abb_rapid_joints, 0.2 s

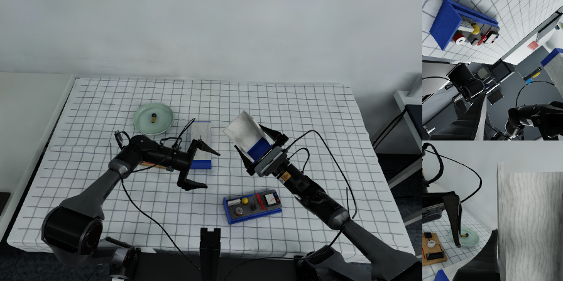R joints 29 62 -33 -26 -35 -2, 283 -74 326, 71 69 10, 59 -67 45, 82. L joints -16 79 -55 -69 67 -37, 226 36 231, -1 -89 -46, 76 -31 58, 99. Camera -133 21 928, 55 2 -83, 5 -100 1
T_ROB_R: MoveAbsJ [29.2,62.3,-33.5,-26.1,-34.8,-2.4], vmax, fine, tool0;
T_ROB_R: g_MoveTo 81.8;
T_ROB_L: MoveAbsJ [-15.5,79.1,-54.5,-68.6,66.7,-36.7], vmax, fine, tool0;
T_ROB_L: g_MoveTo 98.8;

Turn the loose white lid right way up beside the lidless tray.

T_ROB_R: MoveAbsJ [31.2,64.1,-31.1,-30.6,-40.7,-3.4], vmax, fine, tool0;
T_ROB_R: g_MoveTo 70.4;
T_ROB_L: MoveAbsJ [-15.5,79.4,-54.6,-68.7,66.9,-36.5], vmax, fine, tool0;
T_ROB_L: g_MoveTo 99.7;
